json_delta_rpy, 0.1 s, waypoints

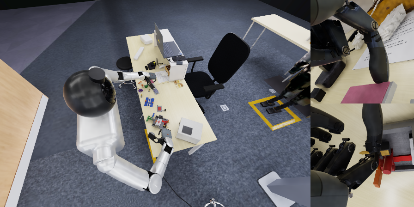R 322 -159 71, -31 13 -94, 39 92 0, 32, tips 22 90 50, 6 149 132, -22 87 78, -43 102 82, -63 120 75. L 479 477 53, -2 26 -97, -100 -6 0, 40, tips 20 -58 59, 15 -142 139, -18 -101 59, -38 -117 63, -56 -130 67. Camera 177 -462 1081, 19 52 -83, 94 -34 0

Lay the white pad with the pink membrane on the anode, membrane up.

{"right": {"position": {"x": -0.4, "y": 0.6, "z": -0.1}, "rotation": {"roll": 0.2, "pitch": -0.5, "yaw": -0.3}, "grip": 0.39, "thumb": {"thumb_x": 0.0, "thumb_y": 0.9, "thumb_z": -0.6}, "index": {"index_x": 0.0, "index_y": -1.5, "index_z": -0.4}}, "left": {"position": {"x": -7.1, "y": -21.9, "z": 7.4}, "rotation": {"roll": 0.3, "pitch": 0.2, "yaw": 1.2}, "grip": 0.00, "thumb": {"thumb_x": -0.1, "thumb_y": 0.3, "thumb_z": -0.9}}}
